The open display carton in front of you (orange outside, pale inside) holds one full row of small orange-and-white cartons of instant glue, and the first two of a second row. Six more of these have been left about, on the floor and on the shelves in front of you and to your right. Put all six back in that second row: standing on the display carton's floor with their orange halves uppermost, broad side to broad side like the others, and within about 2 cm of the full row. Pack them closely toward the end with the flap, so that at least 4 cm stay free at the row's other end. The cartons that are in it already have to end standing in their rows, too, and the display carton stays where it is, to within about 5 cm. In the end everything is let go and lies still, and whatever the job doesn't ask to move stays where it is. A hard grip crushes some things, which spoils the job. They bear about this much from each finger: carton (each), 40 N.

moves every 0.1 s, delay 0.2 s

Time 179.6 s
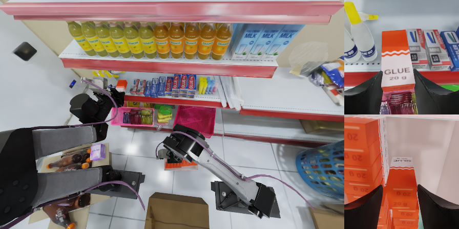C563 R497721275471596496495503600050 L430607341515513598599499485040

R493444512504495508521 L549468477502524496500
R494446513505493508521 L546474481502524498500
R496450511505492508512 L541480484502522500500
R498451510505491508500 L538482485503521502500
R500451508506491509500 L535483486504520504500
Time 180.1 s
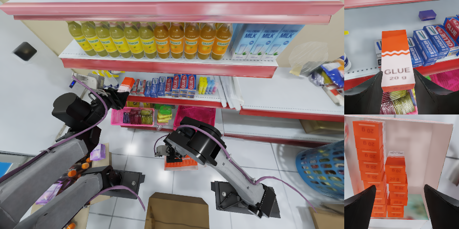C563 R496701279464593498492499600071 L443595331538510592593495462040

R501450508506491509500 L533484486505520506500
R499464505505493507500 L525486491504515504500
R499464506505493507500 L523486490505515505500
R503462503505492507500 L523486488506516506500
R504454505506492509500 L526485486507517507500
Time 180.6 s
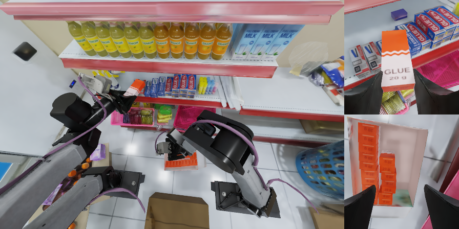C563 R496684282455589501485492598071 L454593324556510582583500444040

R500463506506493508500 L521486490507514505500
R500464504506493508500 L519485490508513505500
R504463501505493507500 L518486489509514506500
R506455502506493509500 L520485486510515507500
R501464505506494508500 L516489489507512506500
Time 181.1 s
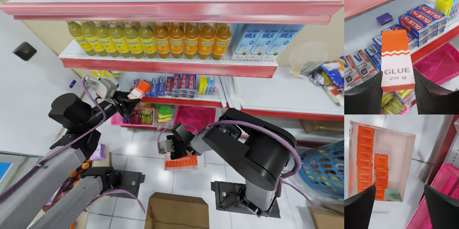C563 R498671284447585503480485597071 L460590320566508575574510434040

R501465503507493509500 L514488489508512506500
R504465499506493508500 L513486489510511507500
R506456500507492509500 L513484487512512507500
R501465502506493508500 L511486491510510505500
R501465501507493509500 L510487491510510506500
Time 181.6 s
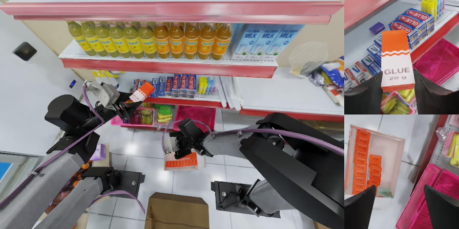C563 R500654285438578506477475594071 L464587315574506567564525427040

R505465497506493509500 L510487490511509506500
R507457497508493510500 L510484488513510507500
R502466499507494508500 L508488491509508505500
R503468496507493508500 L509491490509508506500
R506467493507493508500 L510491489510509506500
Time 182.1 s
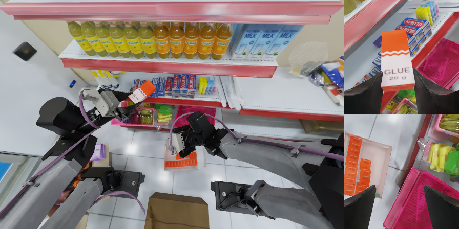C563 R501640287429570509476464590071 L465583312578502562556540427040

R508457494509493510500 L511488487512510507500
R504467495508494509500 L510492490508508505500
R504469494508493509500 L513494488508509505500
R507469492507493508500 L515494486509510506500
R508460492509493510500 L516495483511511507500
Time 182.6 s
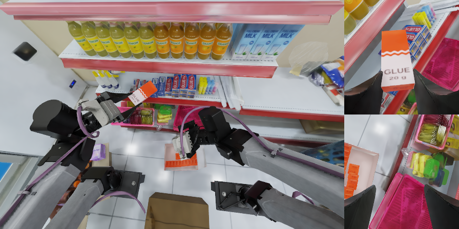C563 R504625287421560511476453585071 L468579308583499556547555431040

R504468494508494509500 L512497487508509505500
R503468493508494509500 L514499486507510505500
R506466492507494509500 L517502483506512505500
R507457492510494511500 L520503480507514506500
R503466495509494509500 L515503484505511504500
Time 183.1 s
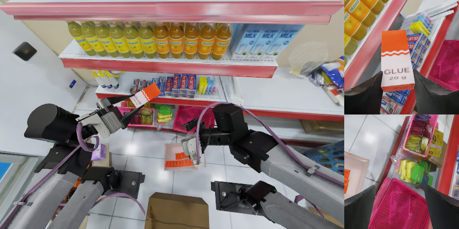C563 R507613285415551512478444579071 L471575303588497548538567436040

R503464494509494509500 L516505483505511504500
R505460493509494510500 L519507480505513504500
R506448494512494512500 L522509475505515505500
R502456496511494510500 L516511482502511504500
R502458494511494509500 L516510480503512504500
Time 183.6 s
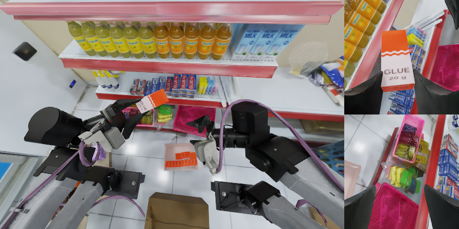C563 R510602283409540513482435574071 L477574295593497535525576440040

R504461492510494508500 L517512478503513504500
R506457492511495509500 L519512475503515504500
R503462493510495508500 L515511480502512503500
R502470493508496506500 L513511482501511503500
R502475493507496505500 L511512483500510502500
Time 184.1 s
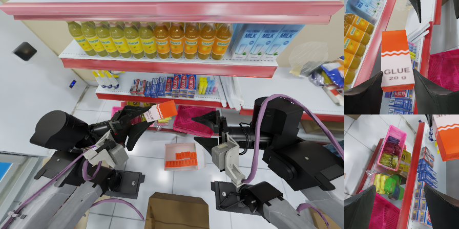C563 R513587281405528513487425565071 L484575287598499520512582445040

R502477495507497504500 L511512483499510502500
R502477495506497504500 L510511485498509502500
R501480496506498503500 L509509486499508502500
R501481496506498503500 L508509487498508502500
R501482497506498503500 L507510488498507502500
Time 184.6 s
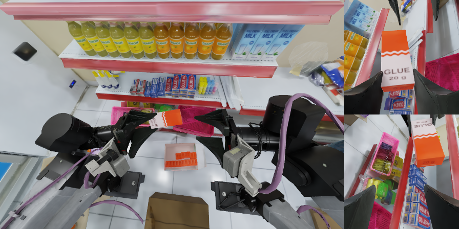C563 R514582279403523511489422561071 L487576282599499511506585447040

R502481497505498502500 L507511488497507503500
R501482497505499502500 L507511489497507503500
R500484498505499502500 L505508492498505502500
R500488499504499502500 L504506494498504501500
R500490500504499501500 L503507495497504501500
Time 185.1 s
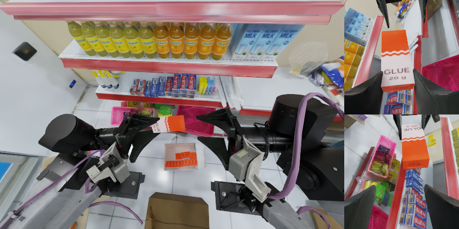C563 R515579278403521511489420560071 L488577279600501506503586448040

R500490500504499501500 L503507496496503501500
R500490500503500501500 L503507496496503501500
R500492500 L503507496496503501500
R500494500 L502507497496503501500
R500496501 L502506498497502501500
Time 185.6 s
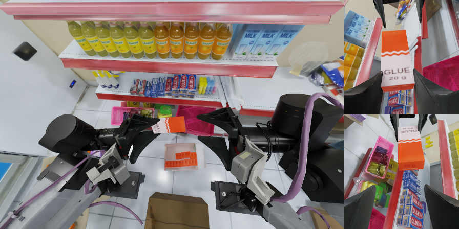C563 R515577278403520511490419558071 L489578278600501504502586449040

R500498501 L501504499497501501500
L501502500
hold
hold
hold
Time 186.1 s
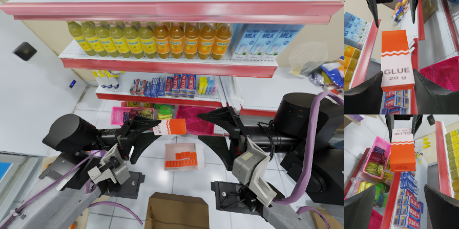C563 R515576278403520511490418556071 L489579277600501502500585447040

hold
hold
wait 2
R490503502501499499500
R482505504
R482509503
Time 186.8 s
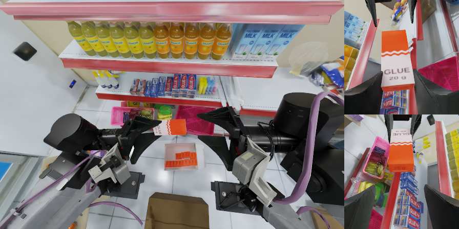C563 R514575278402519511490417556071 L489579277600502502500584446040

R483515502495502498500
R485518502494502498500
R486520500494502498500
R488522501493502497500
R490522500493502497500
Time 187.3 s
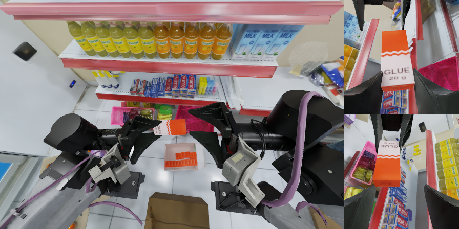C563 R507572279402515510492413549071 L489579277600502502500584446040

R490520500494502497500
R490520499495502498500
R488520498495501498500 L500498499
R488520494495498498500 L500498496
R489519491494496498494 L501497494501504499500
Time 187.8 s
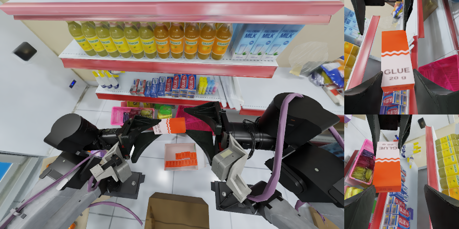C563 R505572281402515515494414550071 L489580279600502506501584446040

R489518488495494498494 L502497492501505499500
R490518487495494498488 L503497491501506499500
R490516487496493498488 L503497490502506499500
R490515487496493498488 L503497490501507500500
R490514487496493499488 L503498489501507500500
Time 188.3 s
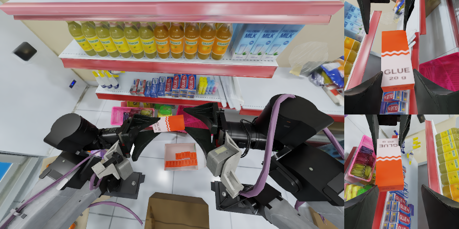C563 R505574283403516518495414551060 L488580280600502509503584445040

R490512486497493499488 L503498488501508500500
R490511486497493499488 L504498487501508500500
R490509487498493499488 L504498487501508500500
R490509487498493499488 L504499487501508500500
R491508487499493500488 L504499486501509500500
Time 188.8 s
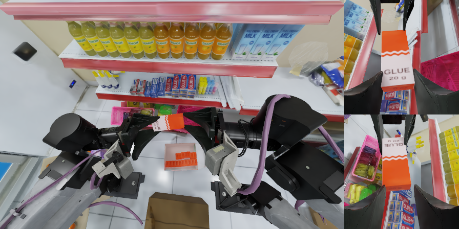C563 R505576283403517517494416554036 L488579281599502511504584446040

R491507487499493500489 L504499485501509500500
R491508487499493500494 L504499485501509500500
R491509487499493499500 L504499485501509500500
R491509487499493499500 L504498486502509499500
R491508487499493500500 L504498486502509499500
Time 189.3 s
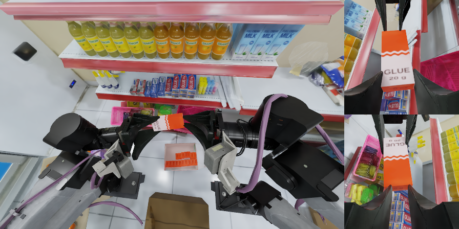C563 R504576283403518517494416554022 L488580281599502511504584445040

R491508487499493500500 L504498485502509499500
R491509487498493499500 L504499485501509500500
R491509487498493499500 L504499485501509500500
R491509487498493499500 L504498485501509500500
R491509487499493499500 L504498485502509499500
R491508487499493500500 L504498485502509499500
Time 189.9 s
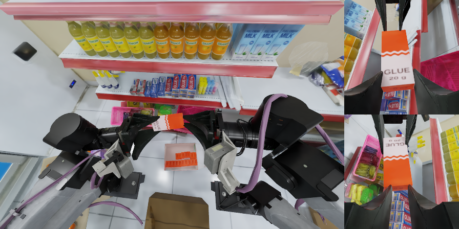C563 R504576283403518517494416554022 L488580281599502511504584445040

R491508487499493500500 L504498485502509499500
R491508487499493499500 L504498485502509499500
R491509486498493499500 L504498485502509499500
R491509487499493499500 L504499485501509500500
R497507486499493499500 L505498485501509500500
R502507485499493499500 L504498485502509499500
R504505486499493500500 L504497486502509499500
R505503488500494500540 L503497489503507499500
R506505492499496500540 L502499492501505500500
R507505493500497499532 L501499495501503500500
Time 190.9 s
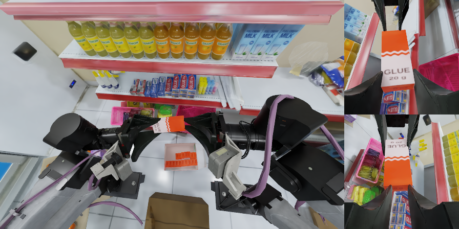C563 R505576281403518514493417555030 L489579279600502506502584445040

R507505494500497499510
R507503495501498499506 L499499504
R507501496 L499499505502497500500
R505500496 L499499505501497500500
R502499497502498500500 L499499505501497500500
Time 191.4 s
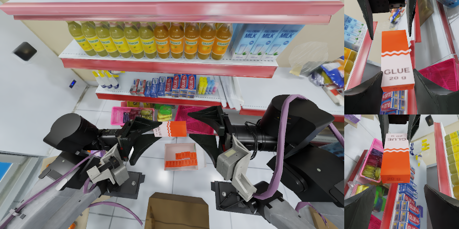C563 R509577279402518512491418557071 L490579276600502500498584445040

R500498497502498500500 L499499504
R500499498 L499499503
R500499498 L499499502
hold
hold
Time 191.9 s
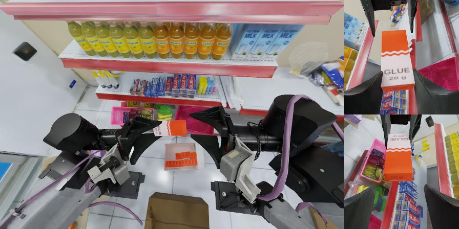C563 R509577279402518511491418556071 L489579277600502501499584446040

hold
hold
hold
hold
R494501500
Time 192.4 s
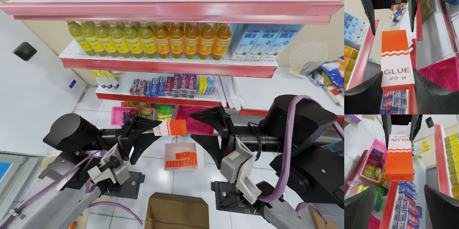C563 R509577279402518511490417555071 L489579277600502502499584446040

R489502501
R487504502
R488508502497502499500
R489510502496502499500
R490512503496503498500
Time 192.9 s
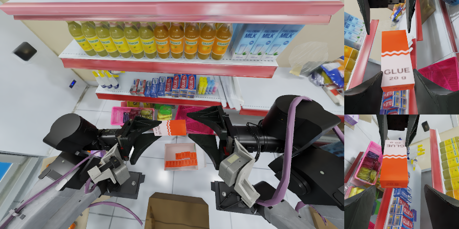C563 R507574278402516510491414551071 L489579277600502502499584446040

R490514502495503498500
R490514502495503498500
R491515502495503498500
R495516503495503498500
R497515503495503498500
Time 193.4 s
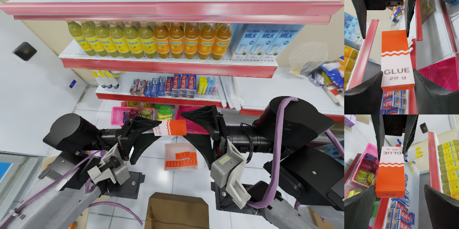C563 R503573278402515510492414550071 L489579277600502502499584446040

R498516502495502498500
R498515501495502498500
R498515500496501498494
R498515500496501498494
R499514500496501498488
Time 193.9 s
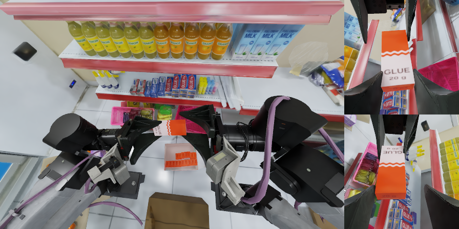C563 R502574279402516511492415552070 L489579277600502502499584446040

R499510500497501499488
R500505500499501500488
R500503500499500500488
R500501499500500500488
R500500499500500500488
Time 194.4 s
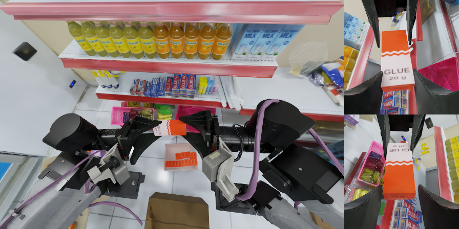C563 R502578279402518512491417555050 L489579277600502502499584446040

R500500499500500500488
R500500499500500500488
R500499499500499500488
R500499500500499500488
R500499499500499500494
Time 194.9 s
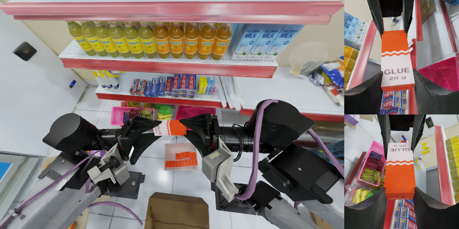C563 R502578279402518512491417555035 L489579277600502502499584446040

R500499499500499500494
R500499500500500500494
R500499500500500500504
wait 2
L500500500500500500526
L500500500500500500526
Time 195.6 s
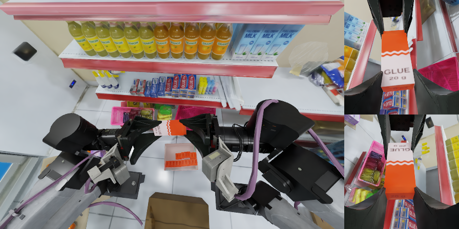C563 R502578279402518512491417555035 L489579277600502502499584446040

R500498500 L500500500500500500517
R500497500
R500497500
R500498500
R500498500
R500498500
R500498500 L500498495
R500498500 L499495491
R500498500 L498488484
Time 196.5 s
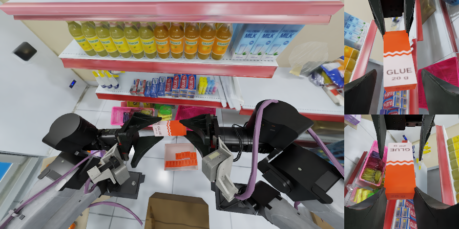C563 R502579279402519512491417556035 L489579277600502502499584446065

L498484478
R496509503498501497500 L494480478500497499500
R493519506495503494500 L490478482499493499500
R489533510492506489500 L485482500496486498521
R489541513490509485500 L481487517493481498521
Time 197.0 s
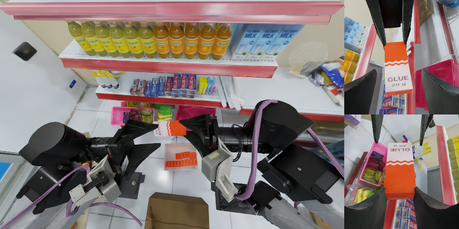C563 R501579279402519511490418556035 L487574269600503503499584445065

R494530513493508488500 L486496519491485499511
R495526514495509488500 L485500526490484499500
R492527514495509487500 L484501531490483498500
R492527511495508488500 L486503529490486498500
R495528512495509488500 L486505532489487498500
